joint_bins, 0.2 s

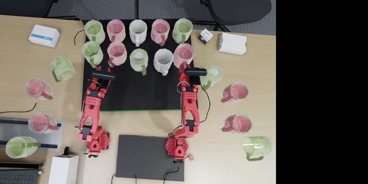R joints 0 7 2 18 91, 345 -192 149, 89 -2 -46, -2 -100 -1, 17. L joints 7 -16 10 37 92, 291 162 181, 84 -9 -53, -12 -99 -1, 35. Camera 2 0 919, 25 1 -97, 6 -100 0

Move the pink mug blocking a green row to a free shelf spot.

127 91 113 181 128 0 128 128 128 128 128 79
